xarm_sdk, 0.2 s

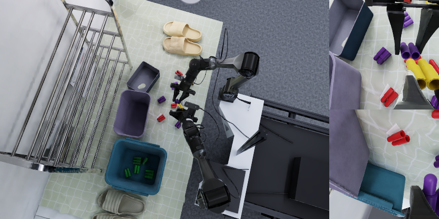R 265 -154 124, 22 73 -65, -93 -4 -36, 28. L 237 -90 193, 33 -62 -71, -93 -7 -37, 28. Camera 239 219 1309, 6 -25 -97, -97 -26 0
right.set_servo_cartesian([265.1, -154.4, 124.5, -151.1, 42.1, -67.1])
right.set_gripper_position(240)
left.set_servo_cartesian([236.5, -90.2, 193.2, -152.4, -36.7, -103.3])
left.set_gripper_position(240)

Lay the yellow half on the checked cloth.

right.set_servo_cartesian([269.4, -153.1, 128.3, -149.6, 40.5, -64.6])
right.set_gripper_position(0)
left.set_servo_cartesian([236.4, -89.5, 187.4, -152.0, -34.3, -104.9])
left.set_gripper_position(0)
